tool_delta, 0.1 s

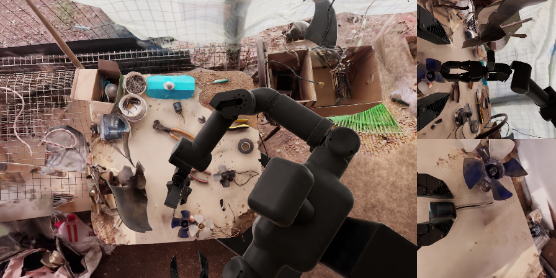R -142 1391 -23, -15 87 -47, -95 0 31, 36. L -82 1221 -205, -18 22 96, 97 22 13, 85. Camera 1418, 0 99 17, 100 0 0

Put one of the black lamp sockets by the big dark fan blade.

R500498504500500500513 L500500500500500500501
